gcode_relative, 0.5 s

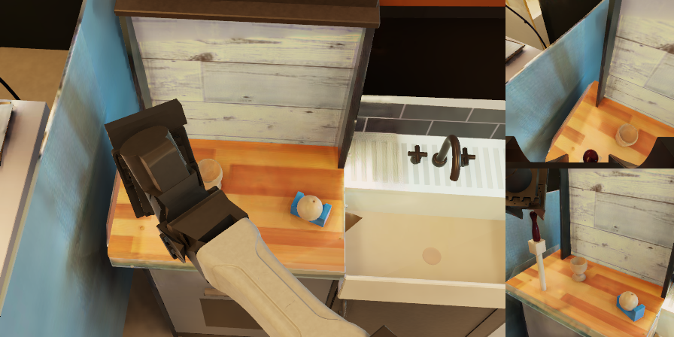R 289 217 210, 72 38 -58, 46 -89 0, 46. Camera -128 63 1017, 48 3 -88, 5 -100 0

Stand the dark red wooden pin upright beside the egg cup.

G91 G1 X1.4 Y0.4 Z-1.2 A0.0 B0.0 C0.0 S46.0
